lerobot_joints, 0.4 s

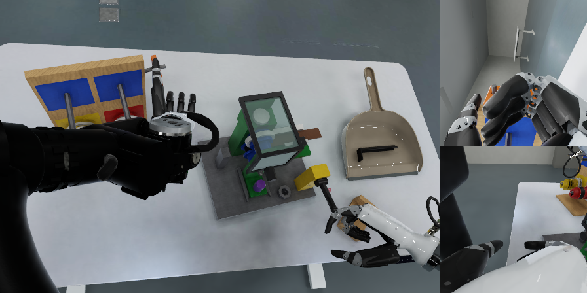R joints -24 -41 70 118 -99 10 4, 207 -123 185, -11 93 -35, 99 12 -1, 29, tips -33 99 196, -38 153 215, -44 110 161, -64 116 153, -85 122 146. L joints -87 21 26 -86 -137 -8 -37, 525 192 216, 94 33 -2, 1 -11 -99, 90, tips 37 83 190, 38 201 199, 46 120 151, 68 124 144, 89 128 137. Camera 146 195 762, 39 -19 -90, -7 -98 18
{"right_j1.pos": -24.4, "right_j2.pos": -40.7, "right_j3.pos": 69.6, "right_j4.pos": 117.6, "right_j5.pos": -98.5, "right_j6.pos": 9.6, "right_j7.pos": 3.9, "right_grip.pos": 31, "right_thumb_x.pos": -33.4, "right_thumb_y.pos": 98.6, "right_thumb_z.pos": 196.3, "right_index_x.pos": -37.7, "right_index_y.pos": 152.6, "right_index_z.pos": 215.3, "right_middle_x.pos": -43.6, "right_middle_y.pos": 110.2, "right_middle_z.pos": 160.7, "right_ring_x.pos": -64.3, "right_ring_y.pos": 115.7, "right_ring_z.pos": 152.8, "right_little_x.pos": -85.1, "right_little_y.pos": 121.5, "right_little_z.pos": 145.8, "left_j1.pos": -86.5, "left_j2.pos": 21.3, "left_j3.pos": 26.5, "left_j4.pos": -85.8, "left_j5.pos": -137.3, "left_j6.pos": -8.5, "left_j7.pos": -37.1, "left_grip.pos": 95, "left_thumb_x.pos": 37.5, "left_thumb_y.pos": 83.3, "left_thumb_z.pos": 189.6, "left_index_x.pos": 37.8, "left_index_y.pos": 200.7, "left_index_z.pos": 198.6, "left_middle_x.pos": 46.2, "left_middle_y.pos": 119.6, "left_middle_z.pos": 151.4, "left_ring_x.pos": 67.6, "left_ring_y.pos": 124.2, "left_ring_z.pos": 144.1, "left_little_x.pos": 88.6, "left_little_y.pos": 127.9, "left_little_z.pos": 136.8}

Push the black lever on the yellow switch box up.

{"right_j1.pos": -24.4, "right_j2.pos": -40.7, "right_j3.pos": 69.6, "right_j4.pos": 117.6, "right_j5.pos": -98.5, "right_j6.pos": 9.6, "right_j7.pos": 3.9, "right_grip.pos": 35, "right_thumb_x.pos": -33.3, "right_thumb_y.pos": 99.3, "right_thumb_z.pos": 195.9, "right_index_x.pos": -37.8, "right_index_y.pos": 151.7, "right_index_z.pos": 215.1, "right_middle_x.pos": -43.6, "right_middle_y.pos": 110.2, "right_middle_z.pos": 160.7, "right_ring_x.pos": -64.3, "right_ring_y.pos": 115.7, "right_ring_z.pos": 152.8, "right_little_x.pos": -85.1, "right_little_y.pos": 121.5, "right_little_z.pos": 145.8, "left_j1.pos": -86.8, "left_j2.pos": 21.6, "left_j3.pos": 26.7, "left_j4.pos": -90.0, "left_j5.pos": -136.9, "left_j6.pos": -11.3, "left_j7.pos": -39.7, "left_grip.pos": 99, "left_thumb_x.pos": 37.6, "left_thumb_y.pos": 84.0, "left_thumb_z.pos": 189.8, "left_index_x.pos": 38.0, "left_index_y.pos": 199.9, "left_index_z.pos": 199.0, "left_middle_x.pos": 46.2, "left_middle_y.pos": 119.6, "left_middle_z.pos": 151.4, "left_ring_x.pos": 67.6, "left_ring_y.pos": 124.2, "left_ring_z.pos": 144.1, "left_little_x.pos": 88.5, "left_little_y.pos": 127.8, "left_little_z.pos": 136.7}
